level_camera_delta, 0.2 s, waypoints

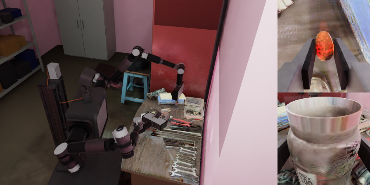R 177 1045 1246, 60 21 77, 79 0 -61, 59. L 303 1101 1461, 0 100 1, 45 0 90, 16. Base. Camera 1146, 0 56 83, 100 0 0

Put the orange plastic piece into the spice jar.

R498500502500500500459 L497495493500506500484 B500500500
